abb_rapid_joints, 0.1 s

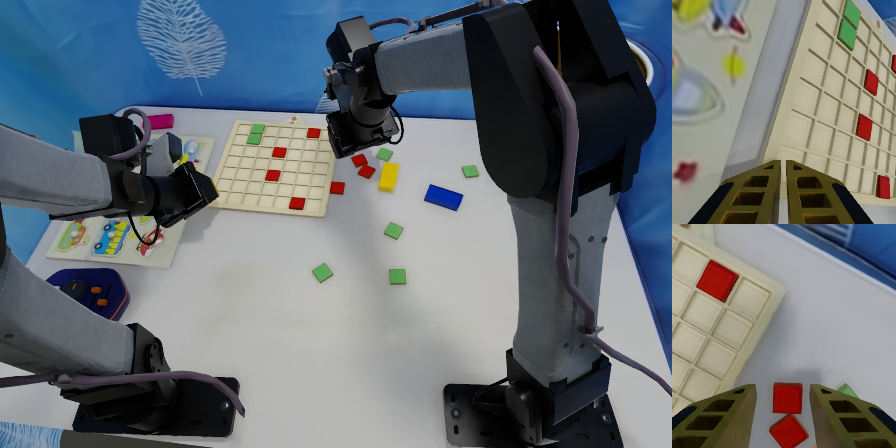R joints 27 119 84 -31 3 2, 430 -15 37, 38 16 -91, 42 -91 2, 35. L joints 14 89 31 2 28 -17, 328 232 20, 58 -33 -74, 20 -83 52, 2. Camera -79 -21 555, 55 5 -84, 4 -100 -4
T_ROB_R: MoveAbsJ [27.3,119.1,83.8,-30.7,2.6,2.0], vmax, fine, tool0;
T_ROB_R: g_MoveTo 35.1;
T_ROB_L: MoveAbsJ [13.7,89.4,31.0,1.6,27.9,-16.7], vmax, fine, tool0;
T_ROB_L: g_MoveTo 1.9;

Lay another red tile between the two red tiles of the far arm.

T_ROB_R: MoveAbsJ [26.5,118.8,81.0,-29.8,0.7,-0.1], vmax, fine, tool0;
T_ROB_R: g_MoveTo 35.5;
T_ROB_L: MoveAbsJ [13.6,89.6,31.0,0.8,27.3,-16.6], vmax, fine, tool0;
T_ROB_L: g_MoveTo 2.0;
